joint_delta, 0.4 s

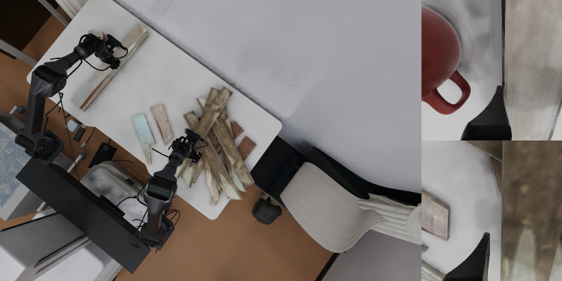R joints 17 127 -65 -3 31 18, 341 -201 73, 1 -2 -100, 6 -100 2, 89. L joints 8 148 -109 3 55 7, 470 369 59, -3 2 -100, -4 -100 -1, 65. Camera 356 -325 1443, 7 5 -100, 59 -81 0

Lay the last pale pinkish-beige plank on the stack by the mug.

R500500501500500501458 L501505499497496503526
